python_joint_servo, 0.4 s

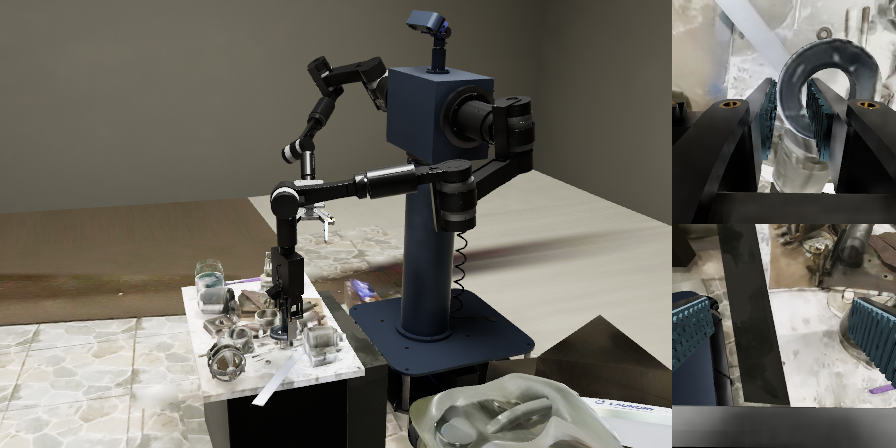R joints -32 26 -111 100 31 -48, 364 -82 137, 19 68 -71, 97 -26 1, 83. L joints 10 65 -42 93 -81 153, 564 352 95, 1 0 -100, 17 -98 0, 21. Camera 951 1737 894, -32 -88 -34, -94 34 0
right.servo_j([-0.553, 0.452, -1.929, 1.737, 0.534, -0.829])
right.gripper.move(0.083)
left.servo_j([0.169, 1.137, -0.733, 1.627, -1.406, 2.664])
left.gripper.move(0.021)

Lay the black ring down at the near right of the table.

right.gripper.move(0.084)
left.servo_j([0.176, 1.338, -0.837, 1.676, -1.431, 2.538])
left.gripper.move(0.010)
